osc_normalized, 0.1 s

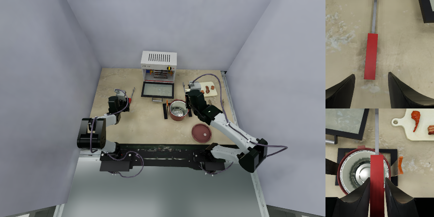R 302 -150 233, 84 12 -52, 14 -99 0, 18. L 362 281 63, 84 -15 -52, -15 -99 5, 47. Camera -156 20 979, 47 -1 -88, 1 -100 2

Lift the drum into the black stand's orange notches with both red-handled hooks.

[0.000, 0.000, 0.000, 0.000, 0.000, 0.000, 1.00, 0.016, 0.002, -0.014, 0.010, 0.002, -0.008, -0.08]
